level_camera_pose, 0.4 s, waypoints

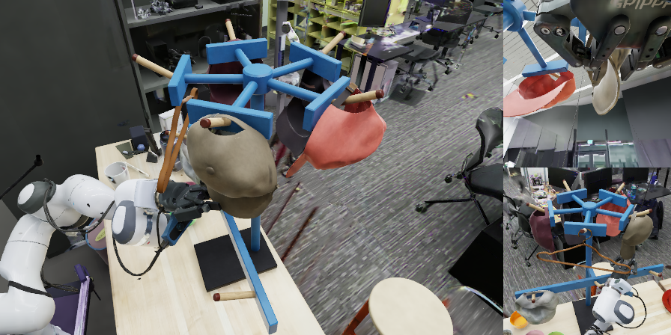R -70 516 468, 85 -35 -39, -42 0 -91, 36. Camera 1039, 0 67 75, 100 0 0
R482629367585465461458500409036

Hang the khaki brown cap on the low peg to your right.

R482627367584465459457501410000
